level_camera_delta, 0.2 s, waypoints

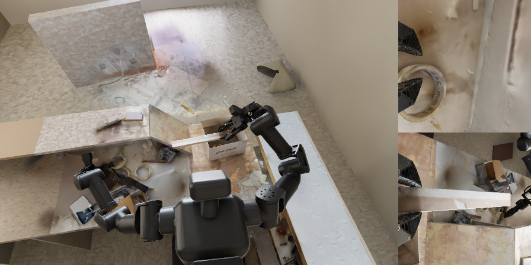R 90 1017 642, -69 71 -15, -21 0 98, 38. L -639 1306 613, 6 75 66, 97 -21 15, 37. Camera 1356, -2 84 55, 100 3 0

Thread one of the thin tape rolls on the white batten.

R500499500499500500462 L503528520500500500499
